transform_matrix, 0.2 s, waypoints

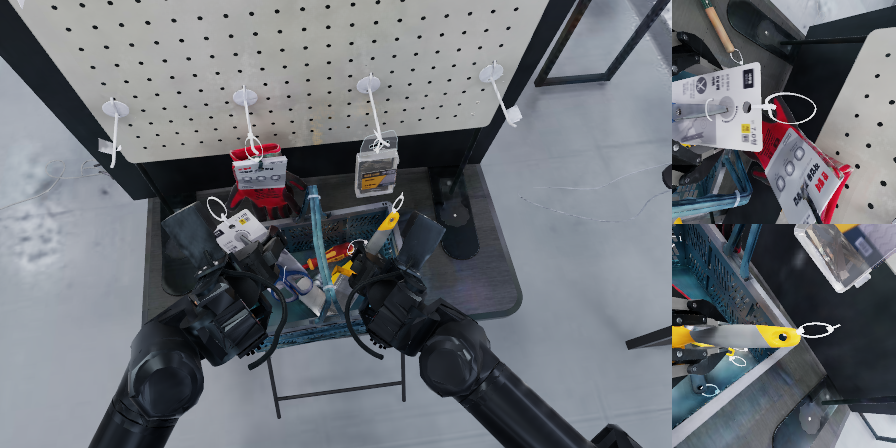R 502 -116 142, 69 2 -72, -40 -82 -40, 22. L 510 71 232, 71 -6 -70, 26 -90 34, 74. Camera 213 -21 920, 42 -6 -91, -13 -99 0
right matrix: 0.605 -0.399 0.689 0.502 -0.568 -0.823 0.022 -0.116 0.558 -0.404 -0.725 0.142; gripper: 0.022
left matrix: 0.656 0.258 0.709 0.510 0.425 -0.903 -0.065 0.071 0.623 0.344 -0.702 0.232; gripper: 0.074

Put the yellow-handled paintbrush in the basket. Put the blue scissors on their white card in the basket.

right matrix: 0.760 -0.128 0.638 0.523 -0.212 -0.976 0.057 -0.105 0.615 -0.179 -0.768 0.133; gripper: 0.011
left matrix: 0.715 0.319 0.622 0.508 0.479 -0.872 -0.104 0.042 0.508 0.372 -0.776 0.180; gripper: 0.061
